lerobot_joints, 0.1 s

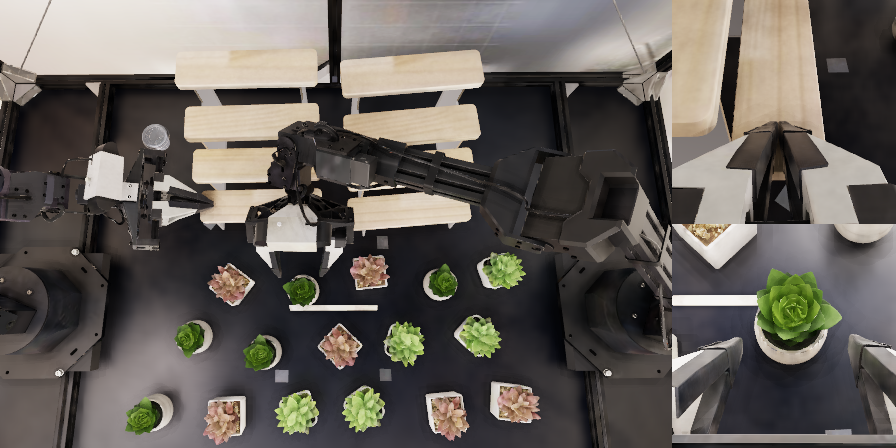R joints -23 49 -31 40 91 -118, 61 52 73, -70 1 -71, 1 100 1, 58. L joints 68 13 67 -108 64 170, 168 205 65, 2 -92 -39, -100 -2 0, 0. Camera -4 -4 713, 21 0 -98, 0 -100 0
{"right_j1.pos": -22.6, "right_j2.pos": 48.9, "right_j3.pos": -30.8, "right_j4.pos": 40.3, "right_j5.pos": 91.2, "right_j6.pos": -118.0, "right_grip.pos": 100, "left_j1.pos": 68.0, "left_j2.pos": 12.9, "left_j3.pos": 67.3, "left_j4.pos": -108.5, "left_j5.pos": 63.5, "left_j6.pos": 170.0, "left_grip.pos": 0}

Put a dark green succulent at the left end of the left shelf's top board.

{"right_j1.pos": -22.3, "right_j2.pos": 50.2, "right_j3.pos": -30.9, "right_j4.pos": 40.5, "right_j5.pos": 91.3, "right_j6.pos": -117.9, "right_grip.pos": 100, "left_j1.pos": 68.1, "left_j2.pos": 13.8, "left_j3.pos": 67.4, "left_j4.pos": -108.4, "left_j5.pos": 62.9, "left_j6.pos": 170.1, "left_grip.pos": 0}
